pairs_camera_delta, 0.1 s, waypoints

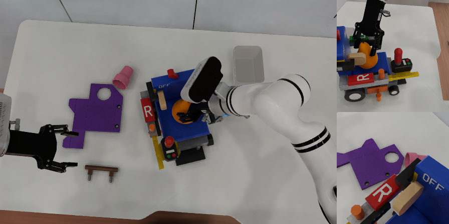R 50 -17 813, -43 2 90, 50 -83 26, 56. L -210 79 687, 68 19 71, 5 95 -30, 61. Camera 920, 0 -30 -95

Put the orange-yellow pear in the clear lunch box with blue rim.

R: rotation rx=+0.6 ry=-0.2 rz=-0.1 grip=-14 | L: position x=-1 y=+0 z=+0 rotation rx=+0.0 ry=+0.2 rz=+0.0
